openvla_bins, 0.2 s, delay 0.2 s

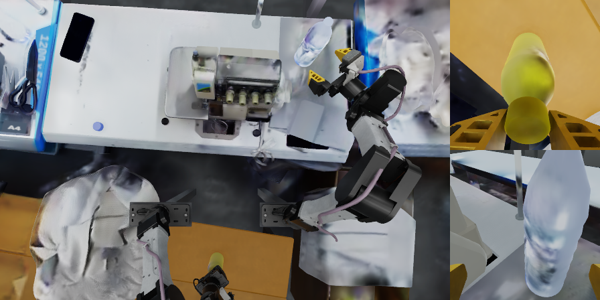R 295 -254 734, -60 -75 27, 79 -61 3, 94. L -43 468 936, 2 8 100, -77 64 -4, 30. Camera 1166, -1 -7 -100

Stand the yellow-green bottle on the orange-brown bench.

128 127 129 127 128 128 255 128 128 129 128 128 128 0
